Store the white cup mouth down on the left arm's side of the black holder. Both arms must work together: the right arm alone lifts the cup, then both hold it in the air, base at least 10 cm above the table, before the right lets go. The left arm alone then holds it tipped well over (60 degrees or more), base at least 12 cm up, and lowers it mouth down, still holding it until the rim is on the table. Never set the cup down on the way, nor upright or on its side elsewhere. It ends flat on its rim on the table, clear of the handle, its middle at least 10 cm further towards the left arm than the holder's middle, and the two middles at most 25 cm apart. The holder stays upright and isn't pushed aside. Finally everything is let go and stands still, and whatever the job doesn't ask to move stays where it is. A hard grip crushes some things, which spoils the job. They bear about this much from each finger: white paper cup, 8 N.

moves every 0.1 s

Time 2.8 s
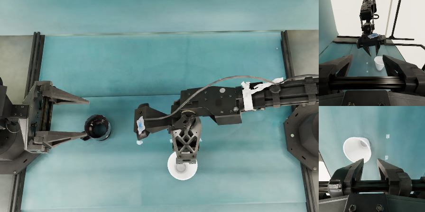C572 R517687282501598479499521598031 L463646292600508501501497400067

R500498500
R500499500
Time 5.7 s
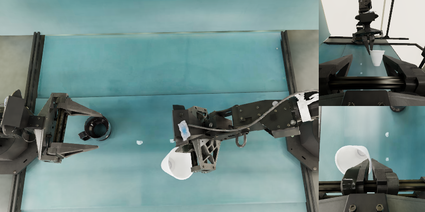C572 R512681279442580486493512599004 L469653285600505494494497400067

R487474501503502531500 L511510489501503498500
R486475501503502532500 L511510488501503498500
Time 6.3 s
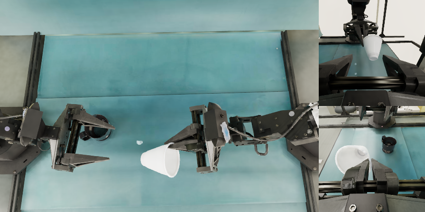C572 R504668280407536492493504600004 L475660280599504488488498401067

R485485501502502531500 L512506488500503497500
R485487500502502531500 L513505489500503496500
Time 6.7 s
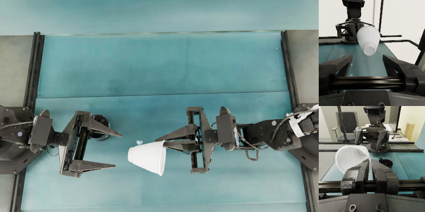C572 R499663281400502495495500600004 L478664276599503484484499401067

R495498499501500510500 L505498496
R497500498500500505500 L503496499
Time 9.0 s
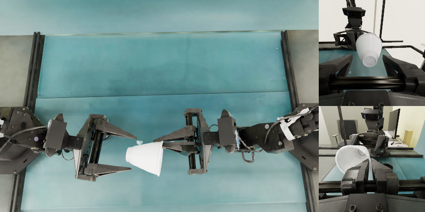C572 R498663280400496496496499600004 L487661275599497487487498401067

L507502494
L507502494
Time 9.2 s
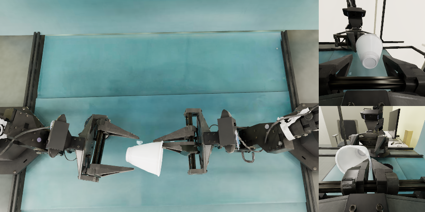C572 R498663280400496496496499600004 L489661275599497487487498401067

L507501494501501499500
L505502495
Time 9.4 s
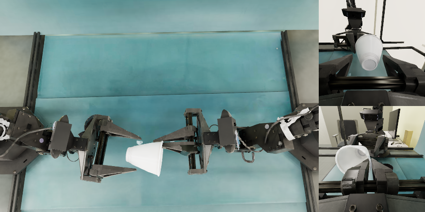C572 R498663280400496496496499600004 L490661274599496488487498401067

L503502495
L501502496501500500482
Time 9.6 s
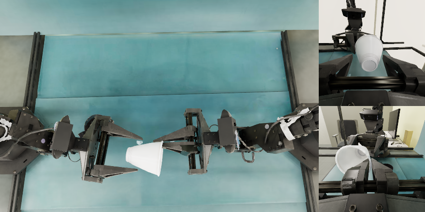C572 R498663280400496496496499600004 L490661274599496488488498401063

L500502496501500500482
L500501495501501500490
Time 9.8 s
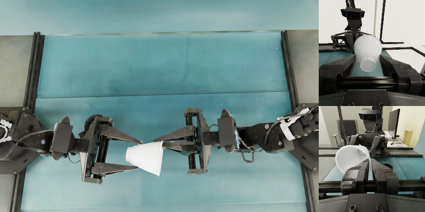C572 R498663280400496496496499600004 L490661274599496487487498401052

L500502498
L500502498
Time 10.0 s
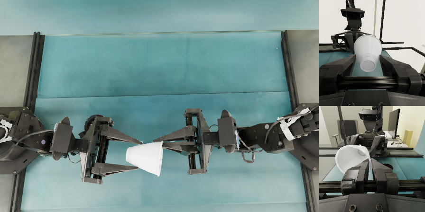C572 R498663280400496496496499600004 L490661273599495487487499401052

L500502498
hold
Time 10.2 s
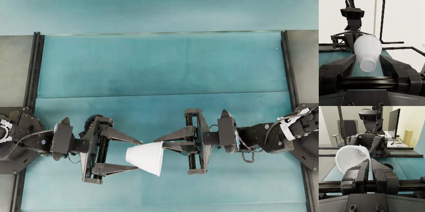C572 R498663280400496496496499600004 L491661273599496487487499401052

hold
hold
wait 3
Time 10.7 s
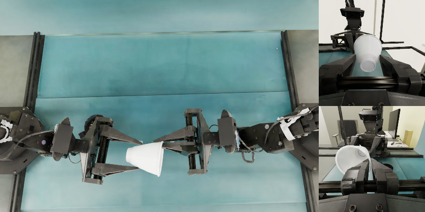C572 R498663280400496496496499600004 L491662273599496487487499401052

R500499501500500500520
R500499500500500500520
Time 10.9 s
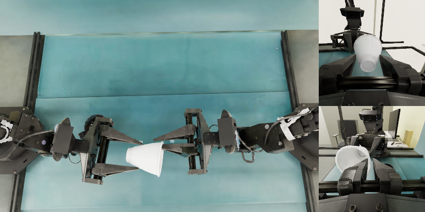C572 R498663280400496495496499600016 L491662273599496487487499401052

R500500500500500500512
hold
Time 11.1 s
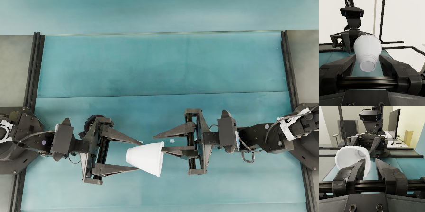C572 R498662280400496495495499600023 L491662273599496487487499401052

hold
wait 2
R520500501
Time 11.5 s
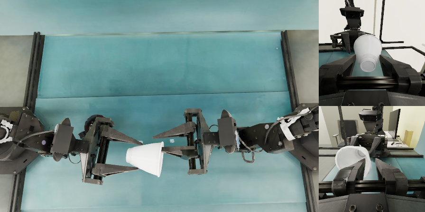C572 R498663280400496495496499600023 L491662273599496487487499401052

R541501502
R556498502 L475503498501503511500
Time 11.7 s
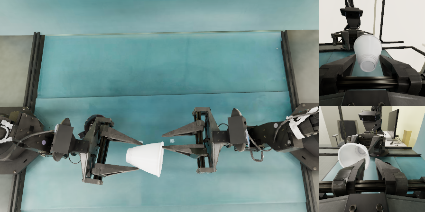C572 R505662281400495496496499600023 L490662273599498487487499401052

R560497500 L450507495502507522500
R560491500 L435510492503509528500
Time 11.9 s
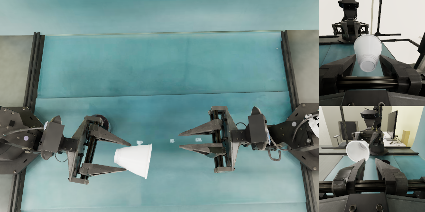C572 R515660282400495496496500600023 L481662272598511483483498402052

R559486500 L432516491504510530500
R539492500 L434520491505510531500
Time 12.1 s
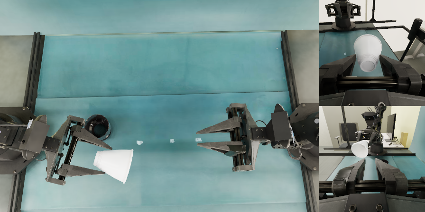C572 R524656282400493496496500600023 L470663270593528477477497403052

R519502500 L436521493507510531500
R506508500501500497500 L440522494509511531500
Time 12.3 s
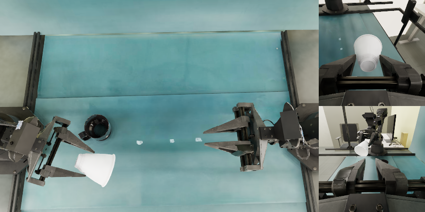C572 R527655282400493496496500600023 L458667269585546473471496404052

R504509500502500497500 L444519494510511530500
R503508500502500497500 L449518494510511528500
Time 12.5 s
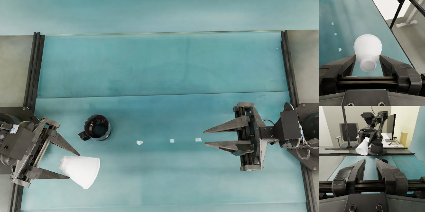C572 R527656282400494496496500600023 L449671267573562470465496406052

R503509499 L451518494511511528500
R502506499 L455519495513511527500
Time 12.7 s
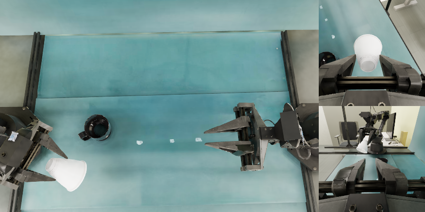C572 R527657282400495496496499600023 L440674266559575470459496409052

R501504499 L458520496514512526500
R501503500 L463522496515512525500
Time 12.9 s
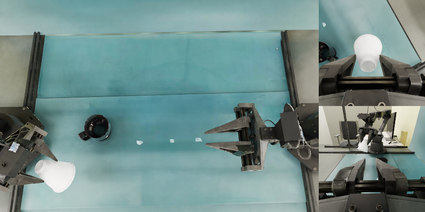C572 R528657282400496496496499600023 L433678265545585472452497412052

L467524497516512525500
L471527498518511525500
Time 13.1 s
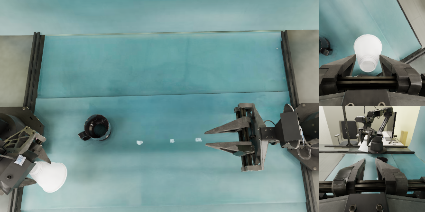C572 R528657282400496496496499600023 L427682265530593478446497416052

L473530499519511524500
L481529499517508521500
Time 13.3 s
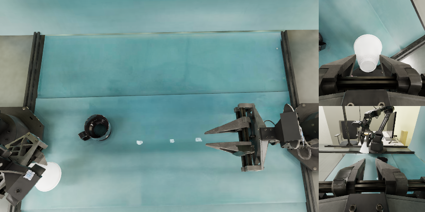C572 R528657282400496496496499600023 L422687264515598487440498420052

L486527500515506517500
L493523501511503512500
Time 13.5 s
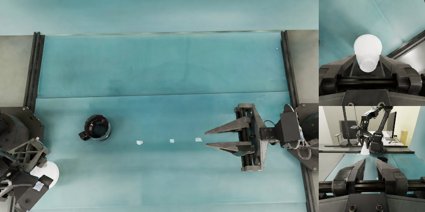C572 R528657282400496496496499600023 L420692264505600495437499422052

L496520501508501509500
L499511500505500505500
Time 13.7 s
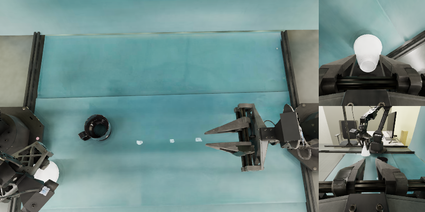C572 R528658282400496496496499600023 L420695264500600499437499423052

L500505500503500502500
hold
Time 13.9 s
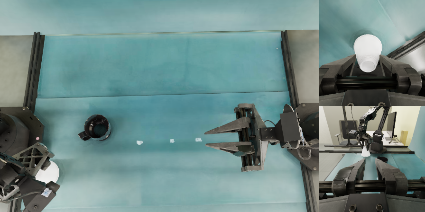C572 R528658282400496496496499600023 L420696264500600500436500423052

hold
hold
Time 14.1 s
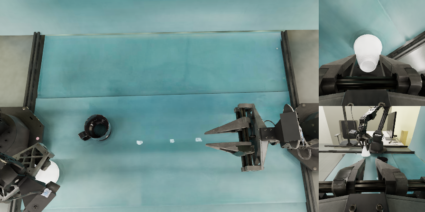C572 R528658282400496496496499600023 L420696264500600500436500423052

hold
hold
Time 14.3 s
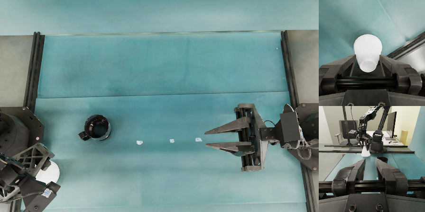C572 R528658282400496496496499600023 L420696264500600500437500423052

hold
hold
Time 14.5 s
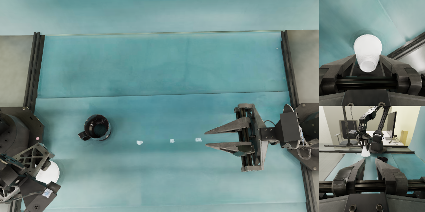C572 R528658282400496496496499600023 L420696264499600500437500423052

hold
L499503500
L499506501
L498506501
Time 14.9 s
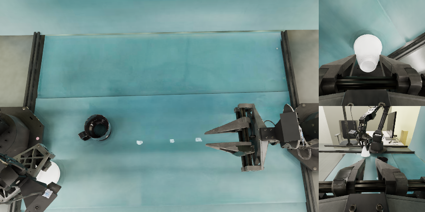C572 R528658282400496496496499600023 L420696264500600500437500423052

L497508502
L496510503
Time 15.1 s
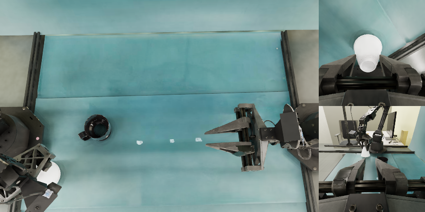C572 R528658282400496496496499600023 L420697264500600500437500423052

L496510503
L496510504
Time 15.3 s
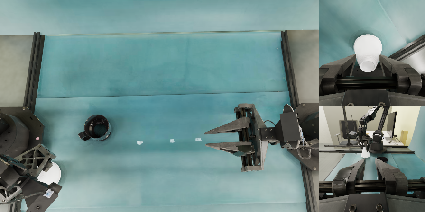C572 R528658282400496496496499600023 L420698264500600500437500423051

L495511504
L496509504
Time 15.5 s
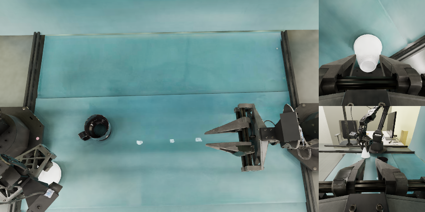C572 R528658282400496496496499600023 L420700264500600500437500423051

L496510504
L495511504
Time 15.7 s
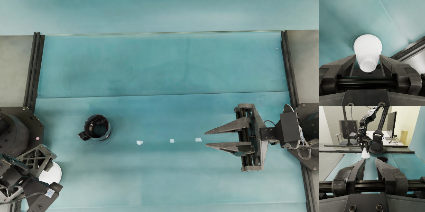C572 R528658282400496496496499600023 L420701264500600500437500423052

L495510504
L495510504
